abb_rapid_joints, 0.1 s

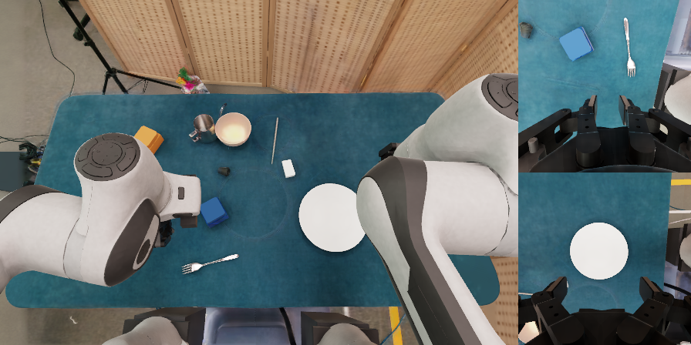R joints -1 -41 0 -152 0 112 45, 335 -256 325, 2 0 -100, -100 1 -2, 85. L joints -4 -44 -13 -164 -5 118 29, 283 183 248, -4 8 -100, -99 -11 3, 28. Camera 162 -20 871, 36 1 -93, 3 -100 0
T_ROB_R: MoveAbsJ [-0.7,-41.0,0.0,-152.3,-0.2,112.2,44.6], vmax, fine, tool0;
T_ROB_R: g_MoveTo 85.0;
T_ROB_L: MoveAbsJ [-3.5,-43.7,-12.8,-164.1,-5.3,117.8,28.6], vmax, fine, tool0;
T_ROB_L: g_MoveTo 28.0;

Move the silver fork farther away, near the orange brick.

T_ROB_L: MoveAbsJ [-6.6,-44.4,-18.8,-169.6,-9.2,122.6,19.8], vmax, fine, tool0;
T_ROB_L: g_MoveTo 28.1;
